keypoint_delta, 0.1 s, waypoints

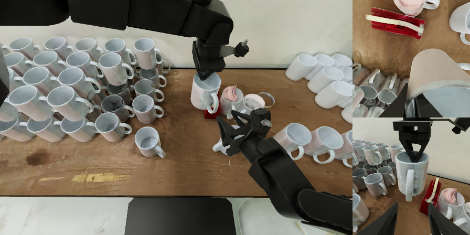R 139 368 215, -38 22 90, 92 -1 39, 44. L 85 358 356, -1 100 6, 15 6 -99, 9. Base. Camera 593, 0 87 50, 100 0 0

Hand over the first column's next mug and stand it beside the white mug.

R475494520496502498504502502 L501500500498500506500502490 B500500500
